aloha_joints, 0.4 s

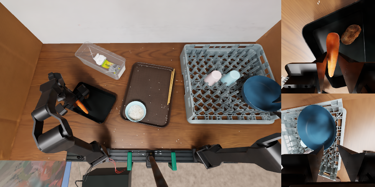R joints -61 100 96 -75 -13 30, 210 -548 214, 29 -6 -96, -96 -1 -29, 40. L joints 31 105 68 -54 0 -16, 275 413 62, 0 0 -100, 72 -69 0, 23. Camera 63 38 798, 35 2 -94, 0 -100 -2
[0.534, 1.824, 1.193, -0.936, 0.000, -0.273, 0.26, -1.061, 1.751, 1.684, -1.303, -0.226, 0.531, 0.46]

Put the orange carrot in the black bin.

[0.534, 1.846, 1.169, -0.894, 0.000, -0.274, 0.19, -1.061, 1.751, 1.684, -1.303, -0.226, 0.531, 0.47]
